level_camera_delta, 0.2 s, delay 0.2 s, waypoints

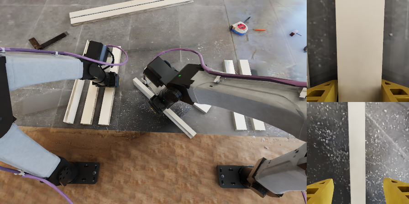R 22 508 198, -20 96 19, 73 1 69, 52. L -212 562 317, 2 95 32, 100 -1 -3, 41. Camera 578, -2 93 36, 100 2 0

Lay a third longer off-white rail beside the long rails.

R502509496500500500499 L500498501501500499512
